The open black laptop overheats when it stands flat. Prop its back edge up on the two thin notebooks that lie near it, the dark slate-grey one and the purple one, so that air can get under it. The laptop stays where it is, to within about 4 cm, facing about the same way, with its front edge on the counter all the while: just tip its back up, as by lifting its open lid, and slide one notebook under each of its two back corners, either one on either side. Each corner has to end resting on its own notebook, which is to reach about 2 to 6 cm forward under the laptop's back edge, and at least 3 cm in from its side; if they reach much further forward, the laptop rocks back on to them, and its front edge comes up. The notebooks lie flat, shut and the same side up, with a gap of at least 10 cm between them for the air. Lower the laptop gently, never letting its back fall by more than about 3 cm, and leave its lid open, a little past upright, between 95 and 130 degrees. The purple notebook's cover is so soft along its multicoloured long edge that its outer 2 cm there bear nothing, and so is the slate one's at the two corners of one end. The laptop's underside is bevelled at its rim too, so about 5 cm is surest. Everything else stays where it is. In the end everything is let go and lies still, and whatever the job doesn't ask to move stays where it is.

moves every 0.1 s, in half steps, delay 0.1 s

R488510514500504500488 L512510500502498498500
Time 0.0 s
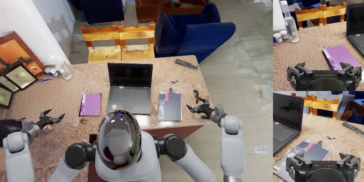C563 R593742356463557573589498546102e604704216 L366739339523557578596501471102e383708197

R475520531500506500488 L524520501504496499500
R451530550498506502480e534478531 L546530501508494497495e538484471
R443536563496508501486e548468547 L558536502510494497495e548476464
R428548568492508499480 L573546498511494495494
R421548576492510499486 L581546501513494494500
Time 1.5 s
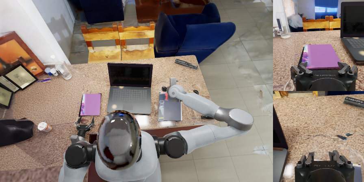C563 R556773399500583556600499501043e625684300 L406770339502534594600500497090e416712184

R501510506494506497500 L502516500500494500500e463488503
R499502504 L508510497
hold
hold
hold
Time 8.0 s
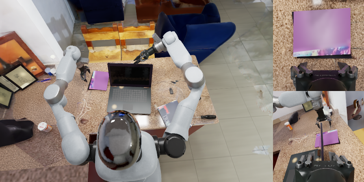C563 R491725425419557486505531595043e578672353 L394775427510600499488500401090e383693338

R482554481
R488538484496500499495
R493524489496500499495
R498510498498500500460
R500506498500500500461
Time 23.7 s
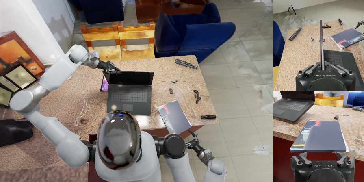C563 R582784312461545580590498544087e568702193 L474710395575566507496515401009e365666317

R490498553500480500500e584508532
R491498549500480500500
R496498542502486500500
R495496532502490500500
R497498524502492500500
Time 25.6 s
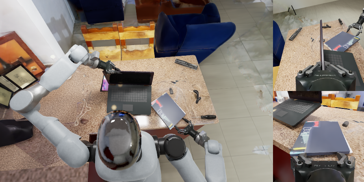C563 R573784334449545573581498558087e587710204 L474710395575566507496515401009e365666317

R437494546502518502500
R436494550502518502500
R440492554502518502500
R447492559504516503500
R451492562504514501500
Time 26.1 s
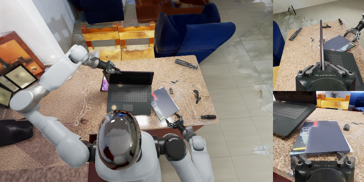C563 R558784349462544581590498543087e582720205 L474710395575566507496515401009e365666317

R460494567502512500500
R464492570502508502500
R471492575
R477494576504502501500 Le501490496
R477496576504506501500 Le501488496
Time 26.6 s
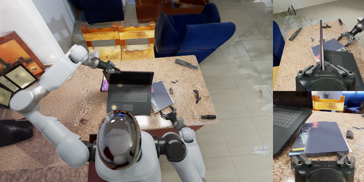C563 R551784366468543584593499536087e583736215 L474710395575566507496515401009e365666317

R471500573502510500500
R467496572502510500500
R469494572502510500500
R473496573502510500500
R473496573502510500500
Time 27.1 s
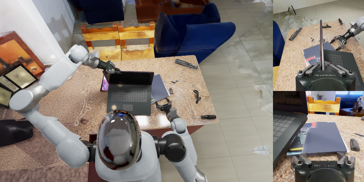C563 R544784384476543587596498528087e582752230 L474710395575566507496515401009e365665317

R480498568502508502500e504540571
R483498562e515528567
R492502545
R495500534
R501492504
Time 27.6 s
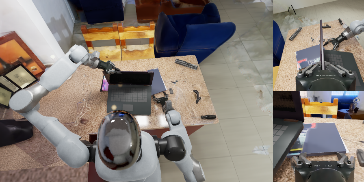C563 R541783396478542588597499525087e583759244 L474710395575566507496515401009e365665317

R506484483e528476486
R504480484498486500500e568458504
R501480496494470499500
R509476509490460497500 L500502502
R510472516488454496500e623414588
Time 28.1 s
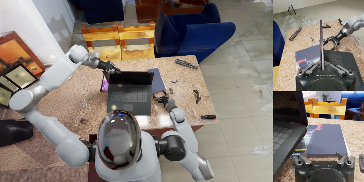C563 R539779394460545580590502543087e598750252 L474710395575566507496515401009e365665318

R517470525487452494500e628392611 L499506508498500500491
R519474525483450490500 L500508512496500499491
R522476531482454487500 L499512518494498501491
R525476538482456485500 L499514520492498501491
R526478546483458479500e520430644 L499518522492500501491
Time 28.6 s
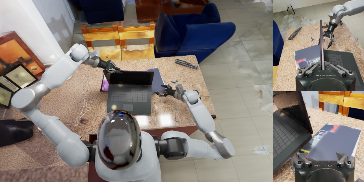C563 R540772398434558547562508578087e618729281 L475712398575566505496511401009e368665320

R530478557483460475500e495452651 L499520524490500499491
R535482564484464467500 L499520524490498501491
R532484573489468464500 L497520524490498501491
R528494573495470461500 L499520524490498501491
R532506571500472460500 L499520522492498501491
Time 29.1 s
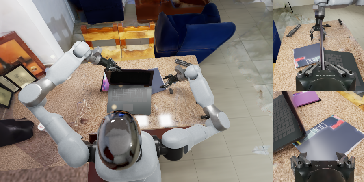C563 R549770412445582517535503594087e614718313 L475716403575566499496504400009e373666326

R537518556503468462500e463444588 L499520520492500501491
R538526544505464466500e468444570 L497518520492500501491
R541528522501462476500 L498516516494498501491
R527524506498462486500 L496514512494498501491
R518520499495472491500 L497510510
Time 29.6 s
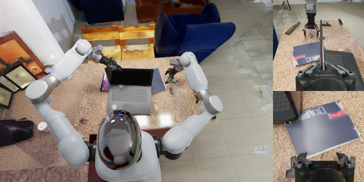C563 R559775420463593505502496600087e606709331 L475719407575567496496498400009e377667330

R511512495495480495500 L497508508
R506506499498490498500 L497506504
R504502501 L497506504
R498502502 L497504504
L498504502
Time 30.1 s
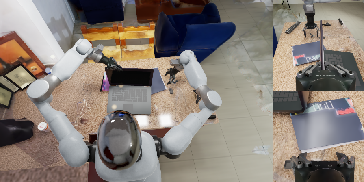C563 R561776419465594500493498600087e604704335 L475720407574567495496497400009e378667331

L498504502
L498504502
L498504502
L498504502
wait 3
R497514495501488494500
R495530493500474488500
R487536492499482492500
R486536496
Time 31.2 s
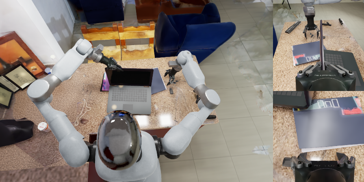C563 R559781419470595497482498598087e603704336 L475720407574567495496497400009e378667331

R479526493e500486502
R465516489e499478506
R454502485500508500500
R442498482499520506500
R439500477499526508500
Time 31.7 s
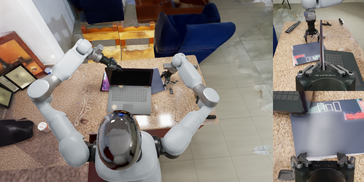C563 R551784417469595498488498599087e602702337 L475720407574567495496497400009e378667331

R442500480499528508500
R446500484499522508500
R453500489501518508500e509496491
R467500493501514506500e509490493
R483500494500508502500
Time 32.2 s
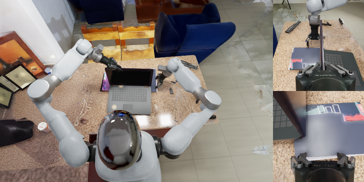C563 R536785414462592506510498599087e605704334 L475720407574567495496497400009e378667331

R492498497
hold
hold
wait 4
L499504506498500500491
L501508510496500499491
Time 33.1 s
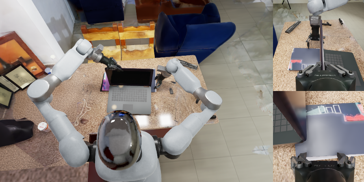C563 R535784413462592507512498599087e606704333 L475720408574567495496497400009e378667332

L502512514494500499491
L502512516492500499491
L502512516492500499491
L502510514492500499491
L500508512
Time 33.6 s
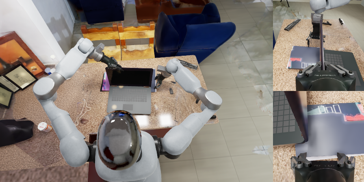C563 R535785413462592507512498599087e606704333 L475723411574566491496491400009e383669336

L501510510496500499491
L501510510e519494511
L499512508496500501491e519492509
L497512506
L497512504
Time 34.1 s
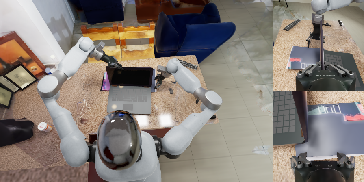C563 R535785413462592507512498599087e606703333 L476724413575565489496488401009e386668338

L498510502
L498510502
L498510502
L498510502
L498510500
L498510500
L498508500
L498508500
L498510500
L498510500
L498508500
R518490499 L498508500500498502526
R539482495 L498510500500498502526
R543468498 L488494498500500500531
R532462501 L480474501500500500516
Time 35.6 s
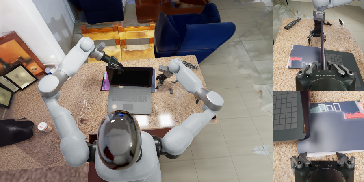C563 R541782412462592506512499599087e608702331 L475725413574566489496488401036e386667337

R524452501 L473448508500494500516
R530448502 L472432510500490500510
R534444505e514460490 L450430495500484498514
R534444505e514458490 L432434482500480498510
R534450503 L426452469500480500511
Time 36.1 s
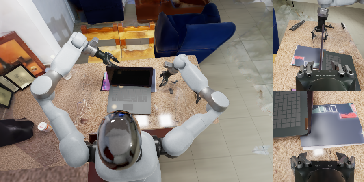C563 R546771412461592506511498599087e611697329 L466712413575566496505488401055e381663332

R528456502 L439470463500484500507
R520466501 L454482467500490500500
R518474503 L467486477500492500500
R512486502e503478496 L488490486e491484480
R508494503e502480498 L497496493e499484492
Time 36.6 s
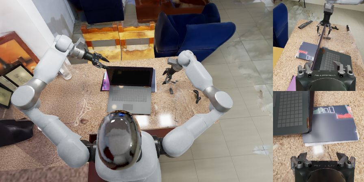C563 R550762412461592506512498599087e612692327 L452705407576565505518488402064e368661319

R508500501
R504500503
R504498503
R502498502
hold
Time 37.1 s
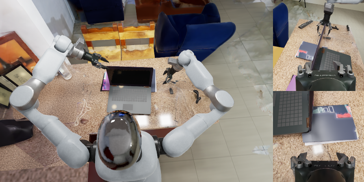C563 R551762412462592506512498599087e612690327 L452705407575566505517488402064e368659318

hold
hold
hold
hold
hold
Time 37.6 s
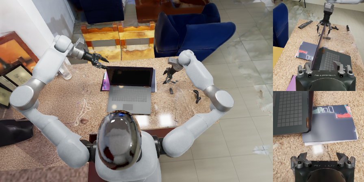C563 R551762412462592506512498599087e612690327 L452705407575566505517488402064e368659318

hold
hold
hold
hold
hold
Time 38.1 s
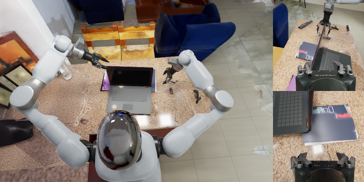C563 R551762412462592506512498599087e612690327 L452705407575566505517488402064e368659318

hold
hold
hold
hold
hold
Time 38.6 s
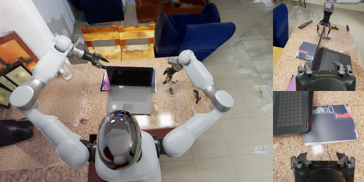C563 R551762412462592506512498599087e612690327 L452705407575566505517488402064e368659318

done
